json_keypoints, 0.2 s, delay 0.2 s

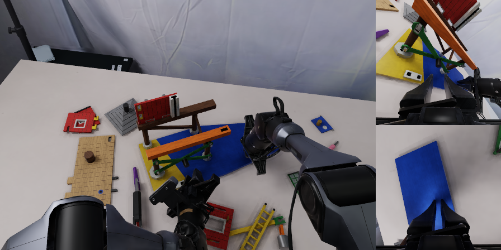R 457 -157 24, 28 9 -96, -91 -29 -29, 9. L 330 -12 60, 92 9 -38, 35 -63 70, 24. Camera -16 -55 734, 60 10 -79, 16 -99 0
{"right": {"points": [423.8, -167.0, 139.1, 470.7, -152.4, 28.7, 444.1, -160.8, 20.1]}, "left": {"points": [219.3, -23.3, 105.1, 337.6, -26.2, 75.6, 322.3, 1.5, 44.7]}}

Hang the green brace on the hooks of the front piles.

{"right": {"points": [422.1, -166.8, 129.3, 464.8, -152.8, 17.2, 438.7, -160.8, 9.8]}, "left": {"points": [218.3, -13.9, 114.4, 337.6, -10.7, 88.8, 321.6, 17.0, 57.2]}}
